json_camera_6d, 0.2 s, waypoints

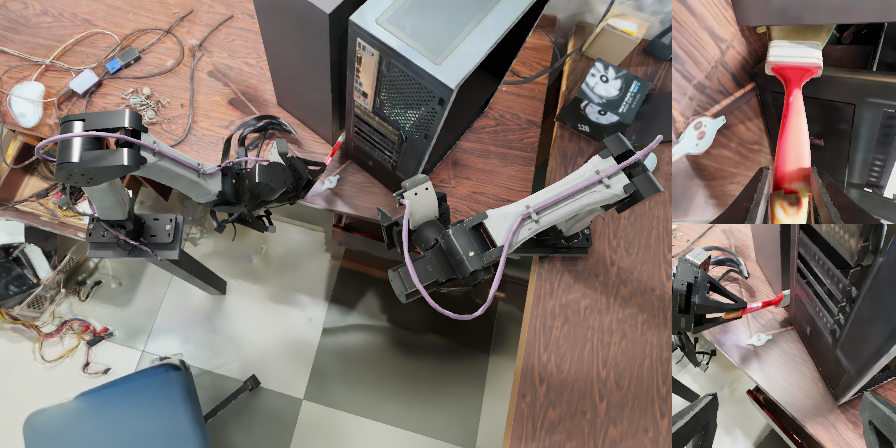R 119 -37 806, -38 -58 72, 90 -42 13, 74. L -38 -122 977, 71 -37 60, 38 -52 -77, 20. Camera 979, -1 -30 -95
{"right": {"position": [0.119, -0.037, 0.806], "rotation": [-0.233, -0.697, -0.679, 0.896, -0.425, 0.129], "gripper": 0.074}, "left": {"position": [-0.038, -0.122, 0.977], "rotation": [-0.595, -0.771, 0.227, 0.375, -0.516, -0.770], "gripper": 0.020}}

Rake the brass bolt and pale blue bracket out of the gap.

{"right": {"position": [0.119, -0.037, 0.806], "rotation": [-0.233, -0.696, -0.679, 0.896, -0.425, 0.128], "gripper": 0.075}, "left": {"position": [-0.041, -0.127, 0.961], "rotation": [-0.568, -0.786, 0.243, 0.376, -0.511, -0.773], "gripper": 0.000}}
